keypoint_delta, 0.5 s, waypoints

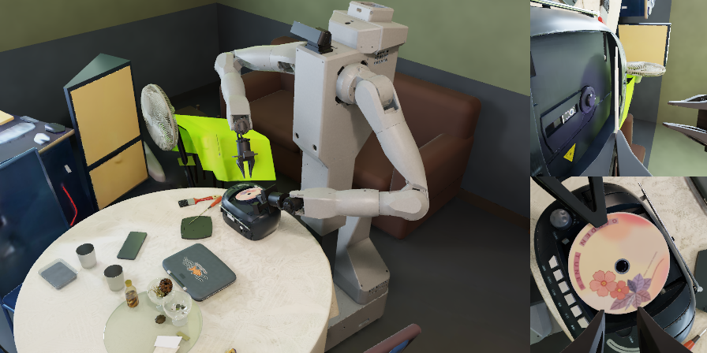R -76 1140 1675, 12 86 -50, -97 -1 -25, 25. L -27 1183 1585, -66 34 67, -24 -94 24, 1. Camera 1364, 0 56 83, 100 0 0

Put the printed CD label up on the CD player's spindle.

R500500500495500499504500501 L504517493494484501501512495
